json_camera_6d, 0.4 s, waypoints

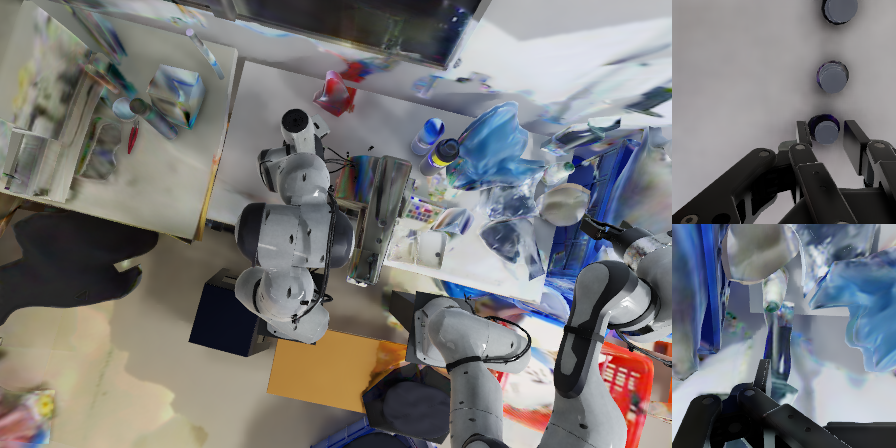R 637 -8 958, 8 -42 91, -98 -18 0, 88. L -104 -237 1360, -1 8 100, -98 -18 1, 29. Camera 1326, 0 -8 -100
{"right": {"position": [0.637, -0.008, 0.958], "rotation": [-0.161, 0.892, 0.423, -0.984, -0.179, 0.004], "gripper": 0.088}, "left": {"position": [-0.104, -0.237, 1.360], "rotation": [-0.185, 0.980, -0.077, -0.983, -0.184, 0.009], "gripper": 0.029}}

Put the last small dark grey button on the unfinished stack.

{"right": {"position": [0.638, -0.008, 0.958], "rotation": [-0.160, 0.892, 0.423, -0.984, -0.179, 0.005], "gripper": 0.088}, "left": {"position": [-0.070, -0.202, 1.215], "rotation": [-0.420, 0.904, -0.077, -0.908, -0.419, 0.026], "gripper": 0.028}}
